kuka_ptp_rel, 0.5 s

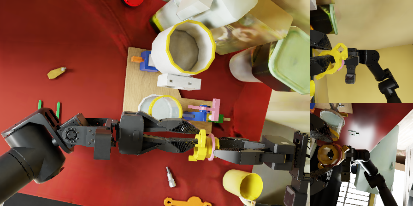R joints 73 -136 -52 -84 52 -48 -50, 395 -52 246, -22 93 -29, -25 23 94, 55. L joints -23 42 -55 -89 44 -40 -36, 409 -9 239, 22 -93 29, -95 -27 -16, 10. Camera 366 336 868, 12 -35 -93, 28 -89 37

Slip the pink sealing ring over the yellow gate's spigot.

R: PTP_REL {A1 0.21, A2 -0.21, A3 -0.07, A4 -0.21, A5 -0.39, A6 0.34, A7 0.49}
R: GRIP(14.5)
L: GRIP(0.0)
